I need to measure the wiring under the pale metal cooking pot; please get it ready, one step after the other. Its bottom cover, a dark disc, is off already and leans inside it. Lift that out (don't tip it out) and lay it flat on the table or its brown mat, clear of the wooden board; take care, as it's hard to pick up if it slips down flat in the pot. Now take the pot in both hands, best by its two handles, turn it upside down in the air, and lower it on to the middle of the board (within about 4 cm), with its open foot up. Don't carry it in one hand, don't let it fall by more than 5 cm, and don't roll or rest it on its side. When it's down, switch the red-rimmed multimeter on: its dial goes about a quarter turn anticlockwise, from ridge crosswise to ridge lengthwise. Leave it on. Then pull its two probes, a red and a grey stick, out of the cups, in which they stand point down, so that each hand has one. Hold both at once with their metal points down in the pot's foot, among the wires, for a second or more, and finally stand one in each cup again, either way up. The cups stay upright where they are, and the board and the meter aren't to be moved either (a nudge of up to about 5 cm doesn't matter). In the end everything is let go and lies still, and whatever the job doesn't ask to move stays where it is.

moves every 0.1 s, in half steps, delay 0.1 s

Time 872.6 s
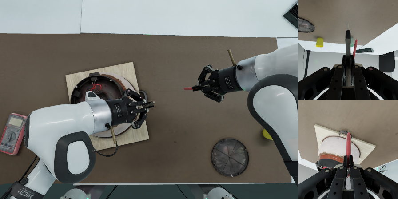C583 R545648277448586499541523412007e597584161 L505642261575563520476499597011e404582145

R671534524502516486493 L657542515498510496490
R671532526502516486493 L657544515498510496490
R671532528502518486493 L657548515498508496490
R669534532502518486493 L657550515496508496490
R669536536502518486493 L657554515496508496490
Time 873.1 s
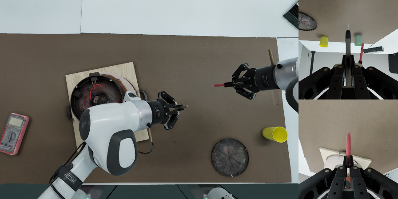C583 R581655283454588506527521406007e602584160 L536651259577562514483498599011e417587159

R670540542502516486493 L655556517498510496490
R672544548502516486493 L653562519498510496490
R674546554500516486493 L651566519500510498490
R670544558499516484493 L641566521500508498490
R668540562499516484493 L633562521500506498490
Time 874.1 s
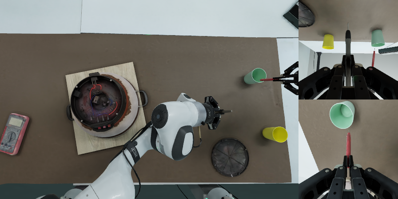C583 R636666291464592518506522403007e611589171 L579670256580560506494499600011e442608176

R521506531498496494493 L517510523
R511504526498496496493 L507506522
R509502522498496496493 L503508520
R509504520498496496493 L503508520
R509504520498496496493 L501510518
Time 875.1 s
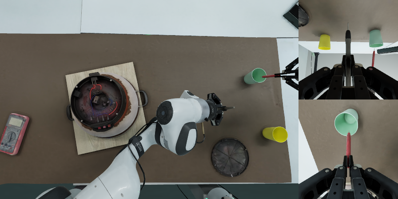C583 R638667296466592517508521403007e612592176 L581671260579560507492499600011e445612179

R504494496 L500496494
R500498494 L500498494
R498500494 L498498494
R496500494 L498500496
R496500496 L496500498
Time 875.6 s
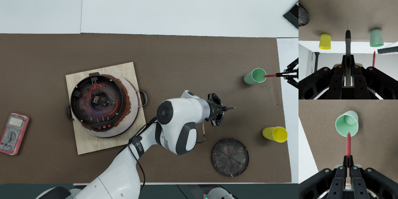C583 R639667296466593517508521403007e612593176 L582671259580560506493499600011e445612179

R496500496 L496500498
R496500496
R496500496
R496500496
R496500496
R496500496
R496500496
R496498496
R496496496
R496496498
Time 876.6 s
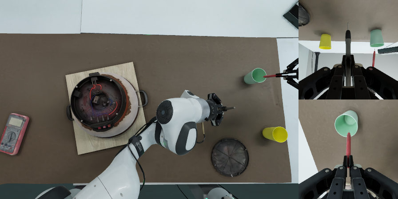C583 R639667295466593517508521402007e612593176 L582671259580560506493499600011e445612179

R498496498
hold
hold
hold
R500502504
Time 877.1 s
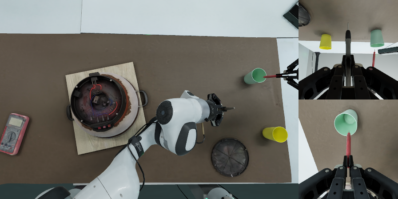C583 R638666295466592517508521403007e612592175 L581671259580560506493499600011e445612179

R500502504
R502502504
R502502504
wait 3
R512514506
R522526507
R521558515
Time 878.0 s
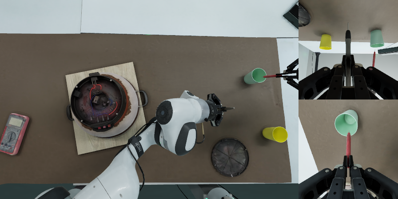C583 R639667295466592518508521403007e612592176 L581671259579560506493499600011e445612179

R519586521
R515600527
R509600530
R503582530
R501562530502500506493
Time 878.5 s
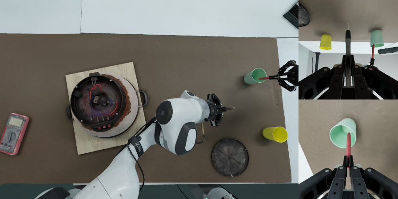C583 R641681297469594516508520402007e613595180 L581671259579560506493499600011e445612179

R501546526504500506493
R501536524504500506493
R501524522504500506493
R501514518504500508493
R501508518504500508525
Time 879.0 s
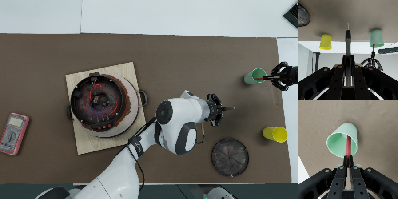C583 R641689298469594516509519402007e613597183 L581671259579560506493499600011e445612179

R501506516504500508525
R501506516504500506525
R503506516504502506512
R502506514
R504504512
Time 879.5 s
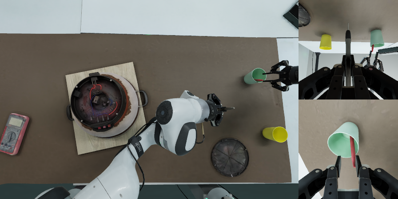C583 R641690299467593517508521403032e613598183 L581671259579560506493499600011e445612179

R502502510
R500498508
R500496506
R498496504
hold
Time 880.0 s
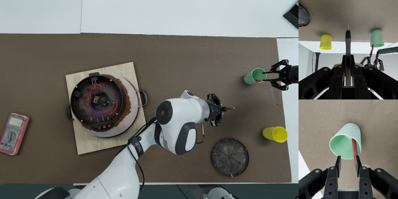C583 R641690300467593518507522403032e614599184 L581671259579560506493499600011e445612179

R506482496
R514464490
R503436474496500500508
R489414458494500498508
R444406432490502492507
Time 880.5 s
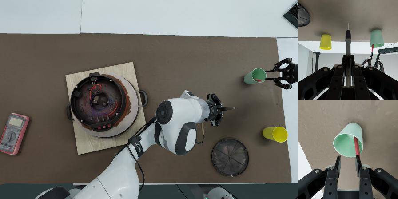C583 R642684301466592519508523403040e613597182 L581671259579560506493499600011e445612179

R407406407485504485500
R372410388483504483500
R354418375483504481500
R353424365483506483500
R359428363483506483500
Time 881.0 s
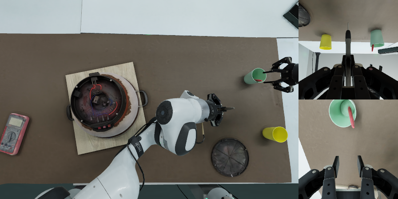C583 R624669292473595513509516402040e607589171 L581671259579560506493499600011e445612179

R367432363483506483500
R373434364485506481500
R379438372487506480500
R386442376487506478500
R406452389489506480500
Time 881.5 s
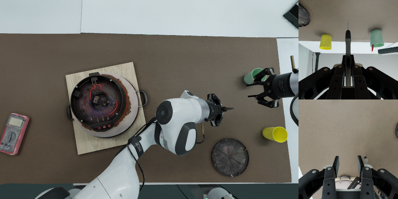C583 R593653273483598504509506401040e602582152 L581671259579560506493499600011e445612179

R425460403489506482500
R453474422491506484500
R476484437494506486500
R496494454496506488500
R511500464498506490500
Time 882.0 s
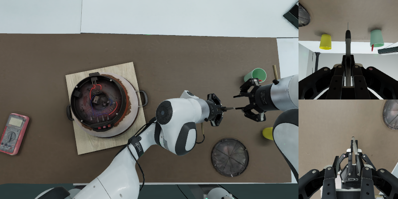C583 R579646263488599500509501400040e600581144 L581671259580560506493499600011e445612179

R517502469500506492500
R517502469500506492500
R517502469500506492500
R517502469500506492500
R513502472500504494500
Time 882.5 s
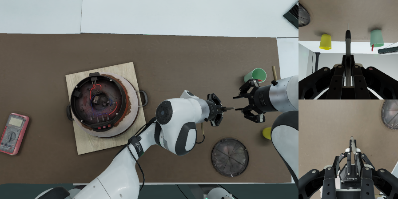C583 R580646262490600499507500400040e600580143 L581671259580560506493499600011e445612179

R507502476
R506500486
R504502496
R502502504
R500502508
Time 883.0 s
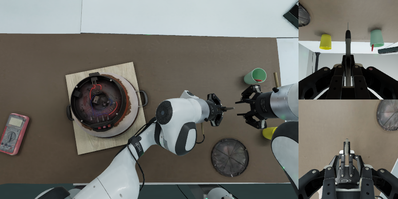C583 R581646258492600499506500400040e601580140 L581671259580560506493499600011e445612179

R498502510
R498502510
R498502510
R498502510
R500502508
R500502506
R500502506
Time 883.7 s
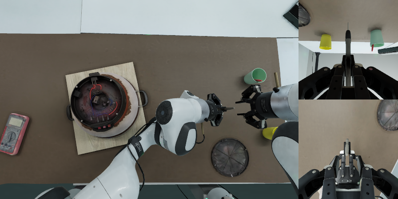C583 R581646258492600500506500400040e601580139 L581671259580560506493499600011e445612179

R500502506
R500502506
R500500504
R500498504
R500496502
R500496502
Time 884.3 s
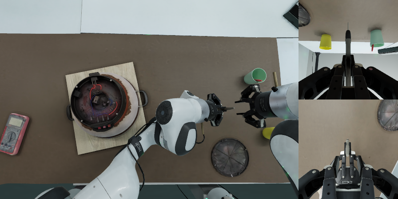C583 R581647259492600500506500400040e601580140 L581671259580560506493499600011e445612179

R500496502
hold
hold
hold
hold
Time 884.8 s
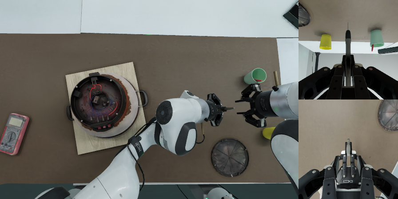C583 R581647259492600500506500400040e601580141 L581671259580560506493499600011e445612179

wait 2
R498514498
R496530498
R494546496
R492560496
R490558496
R490552494
R492534492504498502460
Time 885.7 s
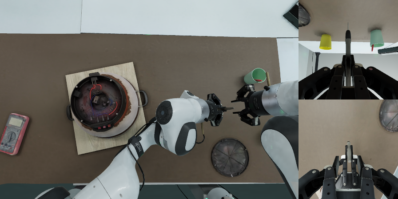C583 R581655260492600498506499400040e601580142 L581671259580560506493499600011e445612179

R492518492504498502460
R494510492504498502463
R494506492504498502480
R494504494504498502492 L504498494
R494504492504498502492 L504498494
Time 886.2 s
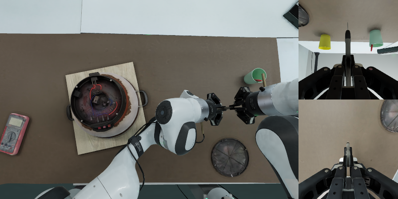C583 R580657260492600498506499400008e601580142 L581671260579560507493499600011e445612179

R494504492504498502492 L504498494
R494502492 L504496494
R494500492 L504494494
R494500492 L504494496
R494500494 L502494496
R494500494 L502494496
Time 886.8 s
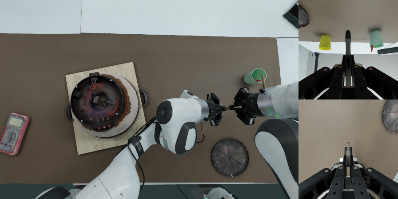C583 R581657260492600500507501400008e601580141 L581672259579560506493499600011e445612179

R492500496 L502494498
R492500496 L500494498
R492500498 L500494498
R492500496 L500494498
R492500498 L500496498
R492502498 L500496498
R492502498 L500496498
R492502498 L500496498
R492502498 L500496498
R492502498 L500496498
R492502498 L500496498
R492502498 L500496498
R492502498 L500496498498502498521
R492502498 L500496498498502498521
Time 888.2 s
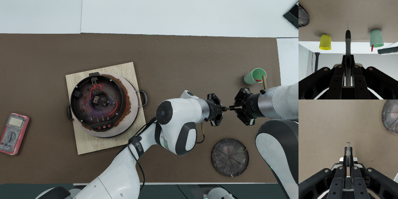C583 R581657259492600501507501400008e601580140 L581671259579560506493499600011e445612179

R492502498 L500496498498502498521
L496502500498500500512
R512498504 L490512502
R516496505 L490516504
R514496506 L490516504
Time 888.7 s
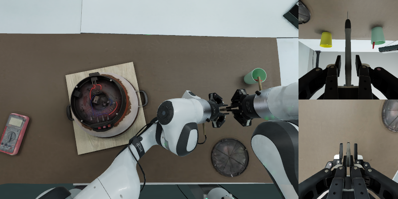C583 R578657259492600500508501400008e600580140 L583669259580559506494499600032e445612179

R510496504 L490514504
R506496504 L490510504
R502496502 L494506502
R500496502
R498496502 L486488496
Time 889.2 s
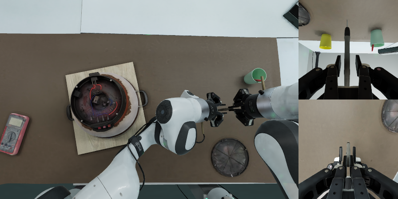C583 R580657259491600500507501400008e601580140 L581671259580560506493500600032e444612179

R498496502 L474478497
R518500491500504500492 L450458494
R537502479500506498492 L430442488
R575504459504510494492 L415422483
R604506440506514492492 L407410479
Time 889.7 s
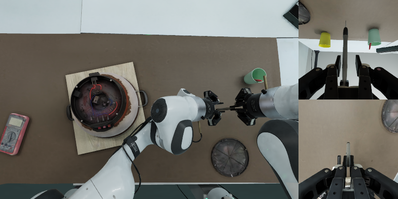C583 R582657259491600500505501400008e601580139 L576666261580560506492501600032e441608178

R639508417510516486492 L415412477
R659510402513518484492 L427424477
R668512394515520483491 L445446478
R668514392517518483491 L459464481
R668516392517518481491 L474484487
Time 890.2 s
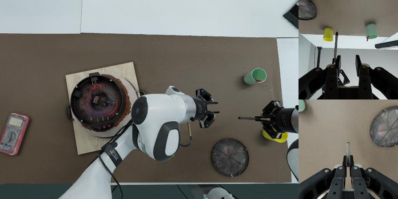C583 R609657247497600505491504401008e603581125 L564651259580559506493500600032e432598172

R664518396517516481491 L484494491
R661518400517514483491 L490498494
R657518404517514483491 L492498494
R637516417515512483491 L492494496
R618514428513508486491 L494494496
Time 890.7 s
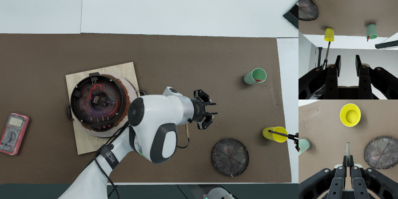C583 R644659229507599514475515404008e602585107 L562650258580560505493500600032e430596171

R584512445512504488491 L494494496
R561510460510500488491 L496496496
R533508475506498490491
R515508483504496490491
R508506490502494492491
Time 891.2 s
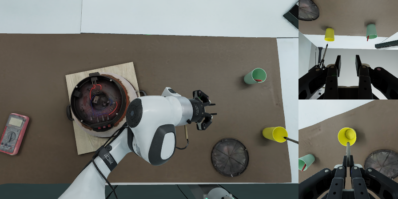C583 R655659222510598517470520407008e600587101 L561649258580560506493500600032e429595170

R508506490502494492491
R508506490502494492491
R508506490502494492491
R504504490502494492491
R502502492502496496491
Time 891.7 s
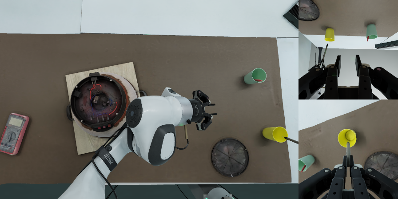C583 R656660222512598518473521406008e599587100 L561650258580560506493500600032e429595170

R500500494
hold
hold
hold
hold
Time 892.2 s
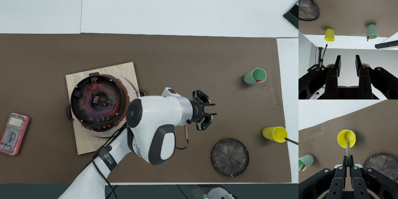C583 R656660221513597519474522406008e599588099 L561650258580560506493500600032e429595170

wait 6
R504516506
R506532508
R512562514
R519586517
R521594517
R523594517
R521578515
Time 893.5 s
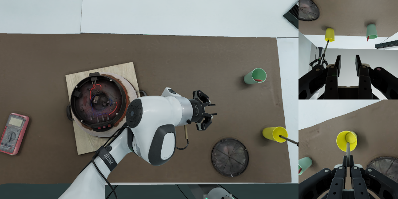C583 R657673223513597520474523406008e600586103 L561650258580560506493500600032e429595170

R518564513
R514552512
R512544510
R510530508
R510520504
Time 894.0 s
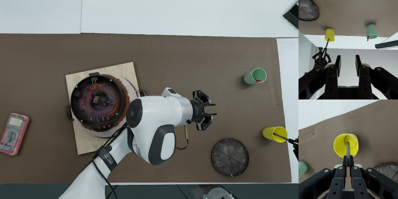C583 R658682225513597519474522406008e602584108 L561650258580560506493500600032e429595170

R510512504498500500523
R510508502498500500523
R508508502498500500523
R508508502498500500511
R508506504
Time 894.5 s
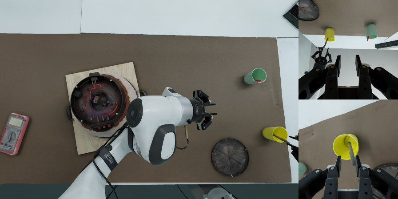C583 R659683225513597519474522406031e602584110 L561650258580560506493500600032e429596170

R506504504
R504502504
R502498504
R502496504
R500496504
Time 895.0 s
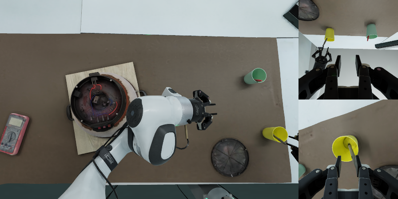C583 R659684225513597518474521406031e602583111 L561650258580560506493500600032e429596170

R500496502
R496480498
R492464494
R488432488
R481404483
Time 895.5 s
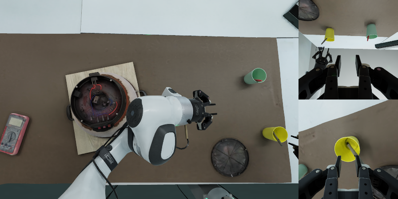C583 R661681225514597518474521406031e602583110 L561650258580560506493500600032e429596170

R477388483
R473384483
R473406483
R473430485
R472458487
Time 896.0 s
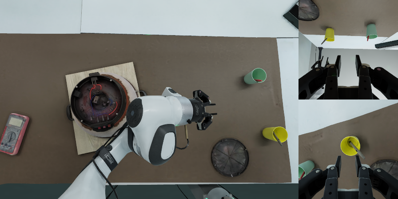C583 R662665225515597517474521406031e601585106 L561650258580560506493500600032e429596170

R472478489
R470488489
R470490489
R470490489
R470490491
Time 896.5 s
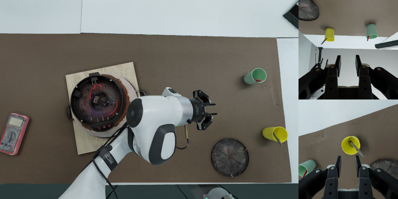C583 R662662224515597517474521406031e600585105 L561650258580560506493500600032e429596170

R474490491
R480492493
R488498492
R494504494
R498508496
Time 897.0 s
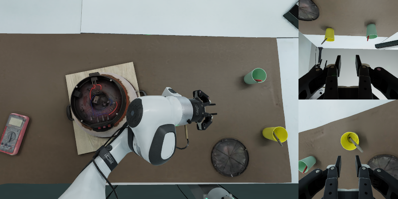C583 R658660223513597518474521406031e600586103 L561650258580560506493500600032e429596170

R500508498
R504504502
R504500504
R506500504
R506500504
R506500504
R504500502
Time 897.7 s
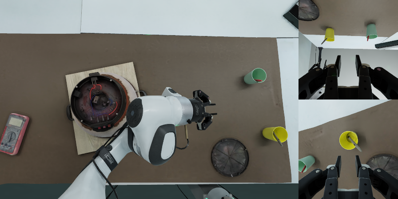C583 R658660223513597518474521406031e599586102 L561650258580560506493500600032e429596170

R504500502
R504502500
hold
hold
hold
